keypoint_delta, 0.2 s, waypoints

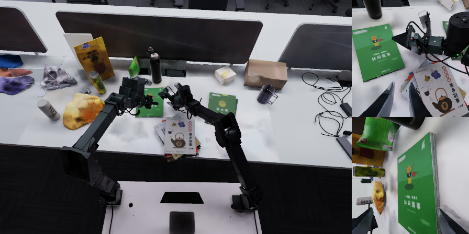R -61 905 708, -72 47 51, 54 84 -1, 88. L -122 746 571, 37 71 60, 92 -19 -34, 22. Camera 978, 1 84 54, 100 -1 0

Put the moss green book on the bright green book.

R501503499497503497505509494 L500500500496501501504499498
